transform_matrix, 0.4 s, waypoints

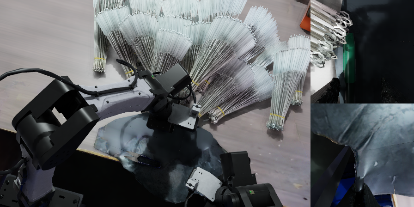R 118 -184 26, 4 13 -99, 96 -29 0, 9. L 294 -29 17, 1 -37 -93, -100 4 -3, 45. Camera 15 7 864, 36 2 -93, 25 -96 7
right matrix: 0.288 0.957 0.035 0.118 0.948 -0.291 0.131 -0.184 0.136 -0.004 -0.991 0.026; gripper: 0.009
left matrix: -0.043 -0.999 0.014 0.294 -0.930 0.035 -0.366 -0.029 0.365 -0.029 -0.930 0.017; gripper: 0.045

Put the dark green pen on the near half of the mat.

right matrix: 0.289 0.957 0.032 0.117 0.947 -0.291 0.136 -0.184 0.139 -0.009 -0.990 0.026; gripper: 0.000
left matrix: -0.041 -0.999 -0.025 0.284 -0.942 0.047 -0.332 -0.023 0.332 0.010 -0.943 0.013; gripper: 0.035
